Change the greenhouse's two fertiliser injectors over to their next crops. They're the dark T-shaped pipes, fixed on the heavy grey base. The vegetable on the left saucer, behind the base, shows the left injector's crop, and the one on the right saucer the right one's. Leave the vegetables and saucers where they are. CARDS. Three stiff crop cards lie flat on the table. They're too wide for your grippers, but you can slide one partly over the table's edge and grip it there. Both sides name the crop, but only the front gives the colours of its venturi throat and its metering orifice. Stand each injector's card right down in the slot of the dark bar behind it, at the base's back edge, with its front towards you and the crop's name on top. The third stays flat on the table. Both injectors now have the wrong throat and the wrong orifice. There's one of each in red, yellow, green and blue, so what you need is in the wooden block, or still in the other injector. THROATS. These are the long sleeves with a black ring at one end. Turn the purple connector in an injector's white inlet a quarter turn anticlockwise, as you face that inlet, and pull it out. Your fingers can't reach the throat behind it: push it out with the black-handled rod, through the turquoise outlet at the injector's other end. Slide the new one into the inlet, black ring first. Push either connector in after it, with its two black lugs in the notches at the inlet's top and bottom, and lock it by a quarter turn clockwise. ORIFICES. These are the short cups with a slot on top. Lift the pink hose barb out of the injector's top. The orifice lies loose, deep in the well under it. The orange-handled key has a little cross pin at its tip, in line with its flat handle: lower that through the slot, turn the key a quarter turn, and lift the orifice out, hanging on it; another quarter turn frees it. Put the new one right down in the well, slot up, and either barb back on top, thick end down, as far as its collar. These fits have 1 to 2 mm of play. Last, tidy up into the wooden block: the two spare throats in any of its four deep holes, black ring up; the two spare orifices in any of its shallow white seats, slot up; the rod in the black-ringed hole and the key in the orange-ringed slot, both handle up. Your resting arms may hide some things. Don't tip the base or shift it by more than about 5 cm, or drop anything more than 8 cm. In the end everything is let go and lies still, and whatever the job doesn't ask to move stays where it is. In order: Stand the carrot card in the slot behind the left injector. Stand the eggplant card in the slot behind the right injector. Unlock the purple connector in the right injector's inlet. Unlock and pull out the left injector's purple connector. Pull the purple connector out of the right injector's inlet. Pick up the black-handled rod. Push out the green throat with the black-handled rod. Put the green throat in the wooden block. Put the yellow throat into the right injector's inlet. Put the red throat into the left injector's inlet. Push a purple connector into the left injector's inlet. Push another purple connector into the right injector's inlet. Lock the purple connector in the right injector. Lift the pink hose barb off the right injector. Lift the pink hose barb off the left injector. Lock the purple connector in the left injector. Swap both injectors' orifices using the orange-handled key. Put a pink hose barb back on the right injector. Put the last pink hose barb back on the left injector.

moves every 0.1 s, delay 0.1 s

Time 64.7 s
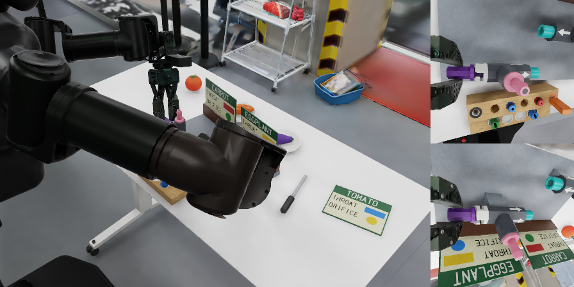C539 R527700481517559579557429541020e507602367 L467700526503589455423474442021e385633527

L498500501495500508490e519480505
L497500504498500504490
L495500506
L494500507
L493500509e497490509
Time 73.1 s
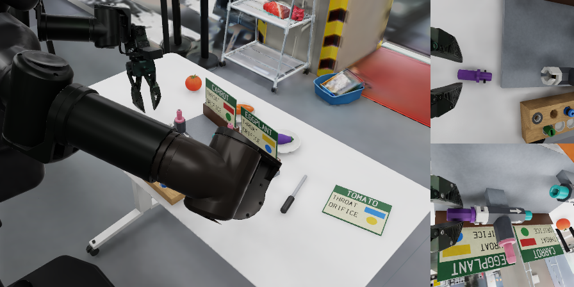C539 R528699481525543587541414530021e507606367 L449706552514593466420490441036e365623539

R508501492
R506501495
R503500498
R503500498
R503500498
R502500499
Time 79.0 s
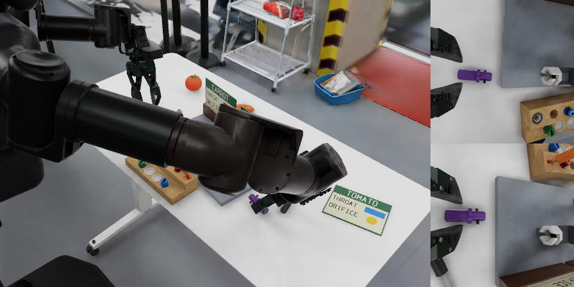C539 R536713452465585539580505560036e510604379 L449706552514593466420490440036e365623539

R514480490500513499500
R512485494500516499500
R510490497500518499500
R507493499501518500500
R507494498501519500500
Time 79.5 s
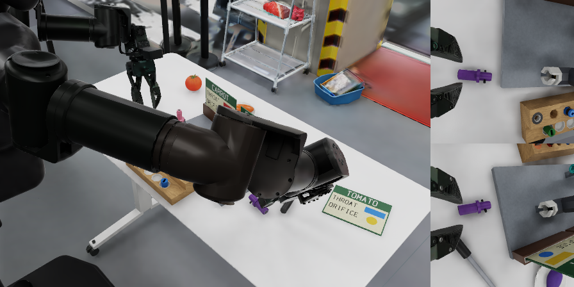C539 R542706449480585548594504534036e509598368 L449706552514593466420490440036e365623539

R507496498500519499500
R506497498501518499500
R506498499501518500500
R506501497500519500500
R504503498500518500500
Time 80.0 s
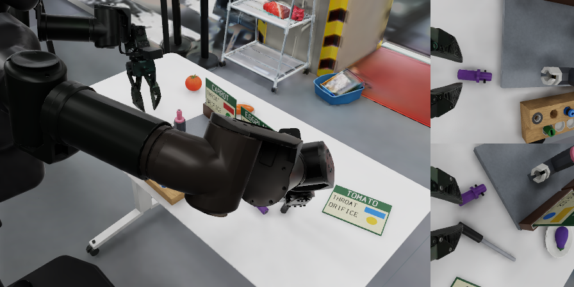C539 R546705449497585552600502502036e507596361 L449706552514593466420490440036e365623539

R504504497500518500500
R504505497500518500500
R503506497501517500500
R501505497500510500500
R501505497500510500500
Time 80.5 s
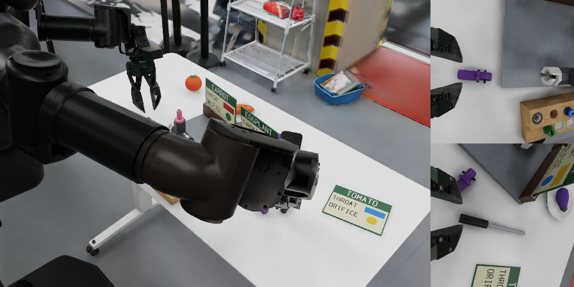C539 R548707448515585551596501471036e506596359 L449706552514593466420490440036e365623539

R505504499500514500500
R500504499500509501500
R500503500500506500500
R502503500500508499500
R499502500500504500500
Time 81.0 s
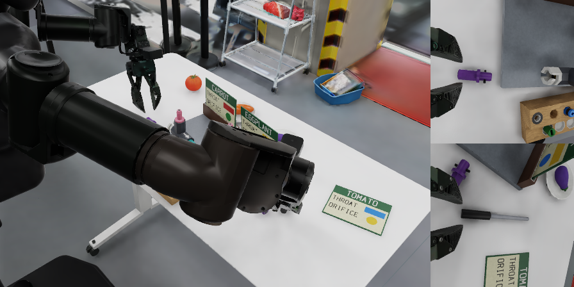C539 R551709448525584547589500454036e505597359 L449706552514593466420490440036e365623539

R498501501
hold
hold
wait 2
R500502500499502501500
R501504502498504502500
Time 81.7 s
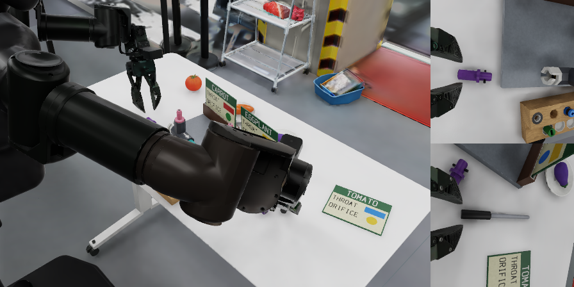C539 R550709448525585547587501451036e506598360 L449706552514593466420490440036e365623539

R502507505499503501500
R502508506
R501509503
R501507502
R500507502
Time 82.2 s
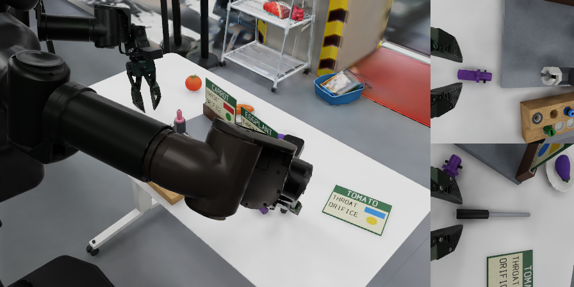C539 R551712450526585545586501449036e507599363 L449706552514593466420490440036e365623539

R500508502
R500508502
R500506501
R499503500499501501464
R499502499499501501464
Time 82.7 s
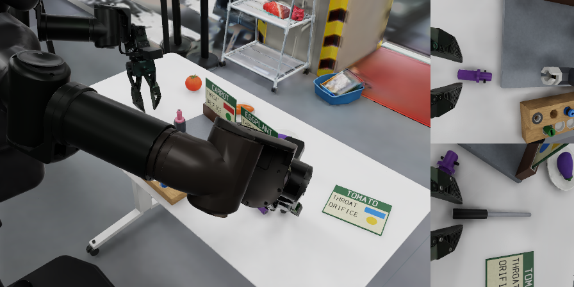C539 R552715451526586545586501449031e508601366 L449706552514593466420490440036e365623539

R500501500500500500475
R500500500500500500483
R500500500500500500483
R500501499500500500483
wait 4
R500489500
R500479500
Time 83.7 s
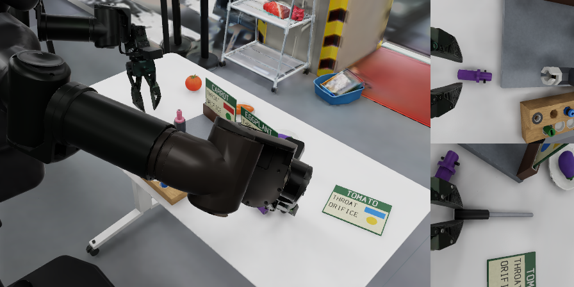C539 R551715451525586544586501448018e507600365 L449706552514593466420490440036e365623539

R500469497500496500490
R498466494499492500490
R496460488498487499490
R493456486498483500490
R491459486499482500490
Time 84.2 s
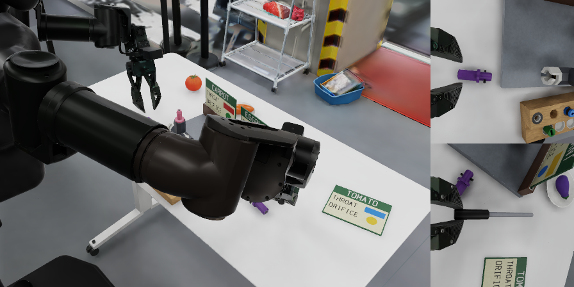C539 R548700446516588544593501463018e505594358 L449706552514593466420490440036e365623539

R487464488500482499490
R477474490500482499490
R472482493500482500490
R467492497500483501490
R466499499501484500490
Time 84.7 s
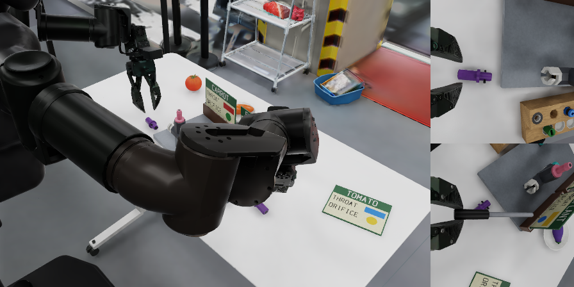C539 R536687441500589546600502497018e500589348 L449706552514593466420490440036e365623539

R473501500501488500490
R473505501500488501490
R468507506501484501490
R475507505501488501490
R480509510502488501490
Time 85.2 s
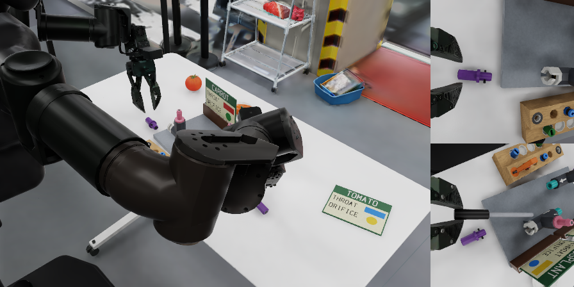C539 R520689442487588546597502524018e499590347 L449706552514593466420490440036e365623539

R479512517503483501490
R486517524502482501490
R496517527502485501490
R499514523502489500490
R499512518501491500490
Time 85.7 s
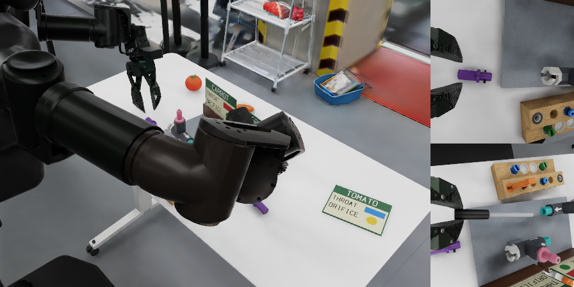C539 R515694453474585546588501548018e504592356 L449706552514593466420490440036e365623539

R499510516501493501490e510501523
R500507515501494500490
R502505512501495500490
R501502508501497500490
R499502504
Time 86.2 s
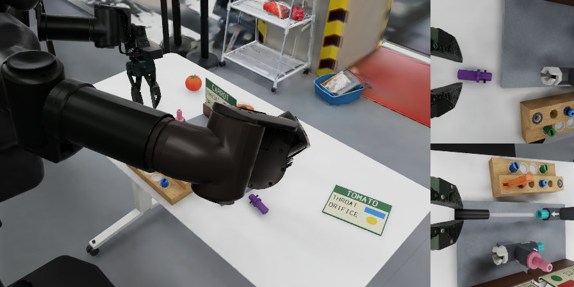C539 R516698460468584544582501557018e509594366 L449706552514593466420490440036e365623539

R497501506
R496501507
R496501508501499500490
R496500508
R497500507
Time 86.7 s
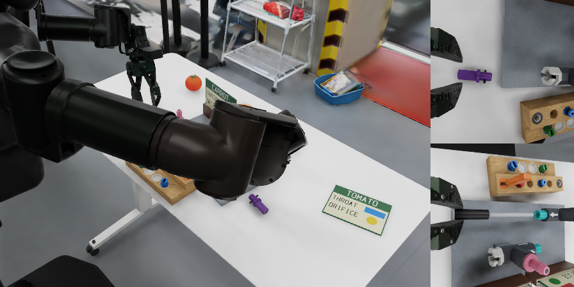C539 R514699462468584544581501558018e509594368 L449706552514593466420490440036e365623539

R499499504
R499499502
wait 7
R499499502
R498499504499499500490
R497499506
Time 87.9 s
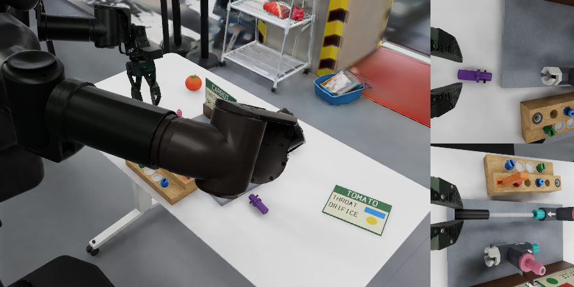C539 R513699464468584544581501558018e510594369 L449706552514593466420490440036e365623539

R497498507
R497499505
R497499505
R498499504
R499499502
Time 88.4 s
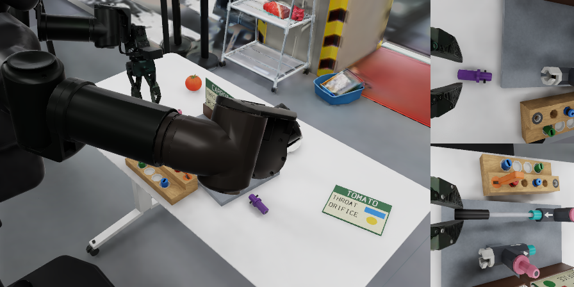C539 R512699466467584543581501559018e510594371 L449706552514593466420490440036e365623539

hold
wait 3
R496499507
R491500513
R487499518
R486499518
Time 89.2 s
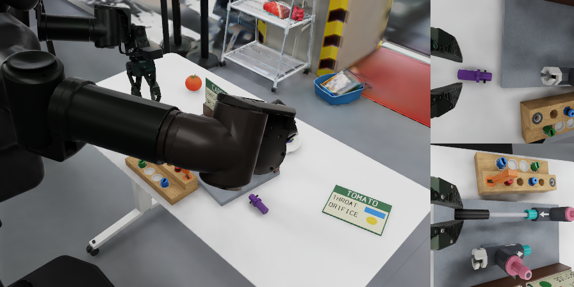C539 R509699469468584543581501559018e511594373 L449706552514593466420490440036e365623539

R486499519
R486500518
R491500511
R492500509
R492501510
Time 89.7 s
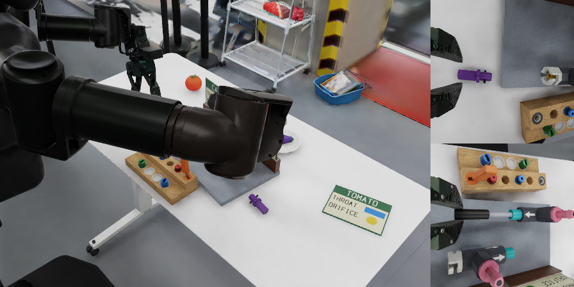C539 R504699477468584543581501559018e512595379 L449706552514593466420490440036e365623539

R491500511
R494500508
R495500506
R495500506
R495500506
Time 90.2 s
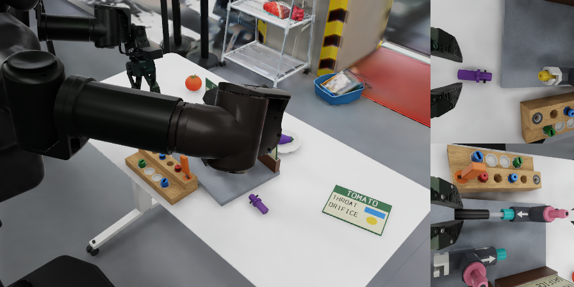C539 R501699481468584543581501559018e512595382 L449706552514593466420490440036e365623539

R494500507
R494500507
R496500504
R498500501
hold
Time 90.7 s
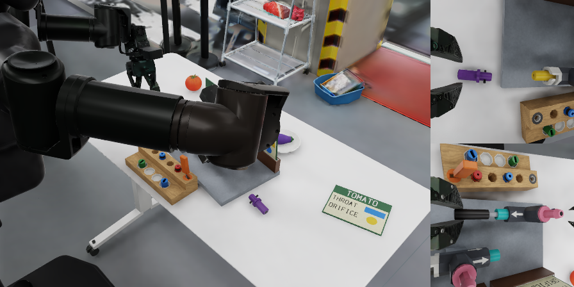C539 R499698483468584543581501559018e512596384 L449706552514593466420490440036e365623539

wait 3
R505500493
R510500486
R517501477
R521501472
R523501470
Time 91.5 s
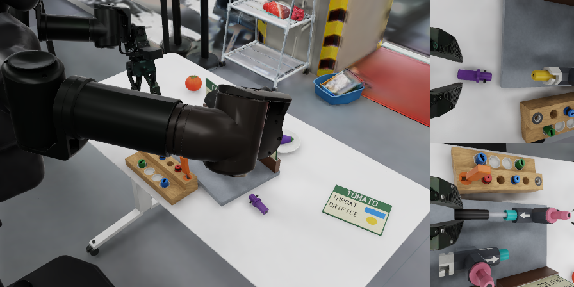C539 R504698476467584543580501559018e512595378 L449706552514593466420490440036e365623539

R523501469
R524501469 L505493495497498499500
R524502469 L511487490494495498500
R515488482502504503490 L519479484490492496500
R507474494505507506490 L525473477486491494500
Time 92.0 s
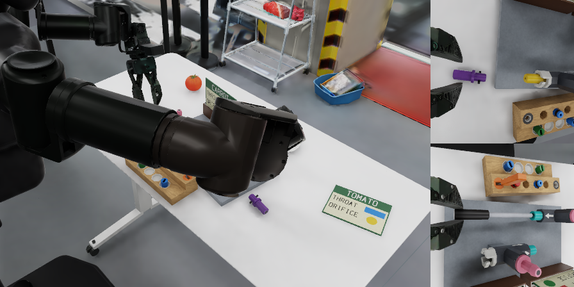C539 R514697463466583545582502557018e509594368 L453701549520589459425487436036e365623539

R501474506508508508490 L524473477487491494500
R499483509508509508490 L522476479488491495500
R498492506506507507490 L517482483490493496500
R498492506506507507490 L517481483490493496500
R498490508507509508490 L520478481489492496500
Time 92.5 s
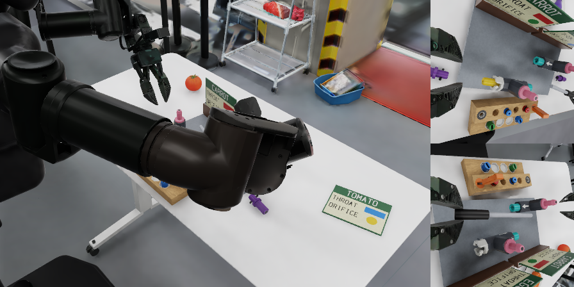C539 R513688467463572559588507548018e507594362 L463690540533578447433480429036e366624538

R498492506506508507490 L518481483491493496500
R497493506506507507490 L517481483491493496500
R496490509507508509490 L519478480489492496500
R497492506506507508490 L517481482490494496500
R498493506506507507490 L517481483490493496500
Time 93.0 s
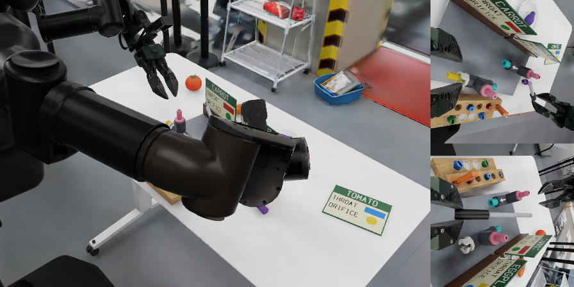C539 R511683472463558572592515536018e506596359 L472679531547565440442471424036e366627536

R498491508507509508490 L519479481489491496500
R497493506506507507490 L517480482491494496500
R495493506506507507490 L517480483491494496500e504515488
R496490508507508509490 L519477481489492495500e505518485
R495492506506507508490 L517480482490493495500
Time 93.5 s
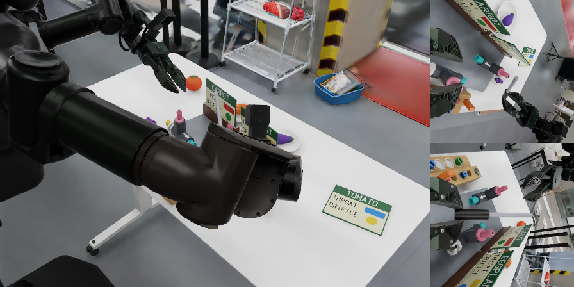C539 R509677476467543584594524525018e505597358 L481669523559550437450461422036e368632532

R496493507506507507490 L516482483490493496500
R495491508507508509490 L519478481488492496500
R495494506505507508490 L516480482490493496500
R493494506505506508490 L516480483490493496500
R494491509507508508490 L518477481488492495500
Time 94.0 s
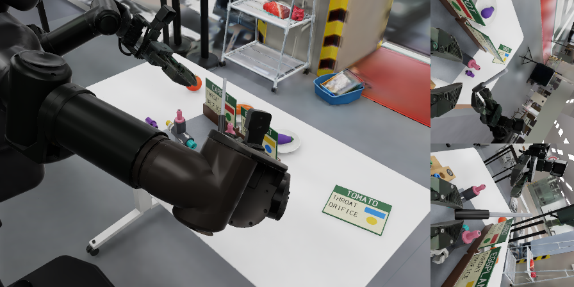C539 R508672481474529592593535515018e504600357 L491658515571534439458451423036e371640525

R494494507506507507490 L516480483490493496500
R492494507506506508490 L515481483490493496500
R494491509508508510490 L518477482489492495500
R493494507506506508490 L514482484491494496500
R492495508506507508490 L511485487492496497500
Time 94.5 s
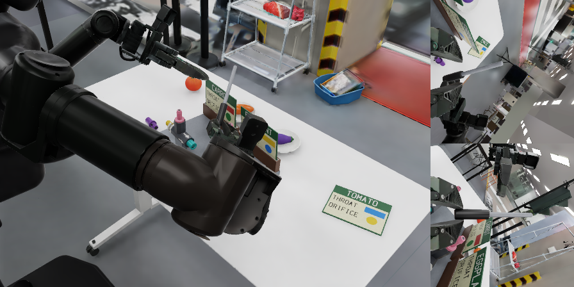C539 R506666485485513598588546507018e503604358 L500648507582518445465441428036e375648514

R493489511509510510490 L510486489493495497500
R489488512510510512490 L506491492496497498500e498503496
R490488513510510513490 L501498496e493498507
R490488513510510512490 L499503501
R490488513510510512490
